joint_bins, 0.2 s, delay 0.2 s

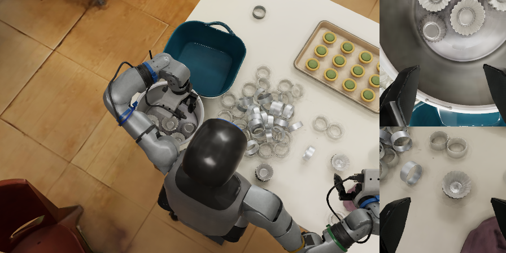R joints 5 -54 -49 -2 11 47 86, 220 -343 119, 67 41 -62, 47 -88 -7, 82. L joints -125 91 -113 -11 -17 -68 -82, 183 183 131, -8 -8 -99, 9 99 -8, 63. Camera -187 -41 1183, 29 15 -94, 47 -88 0

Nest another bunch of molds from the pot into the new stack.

128 128 128 128 128 128 128 255 143 120 123 127 152 137 149 200
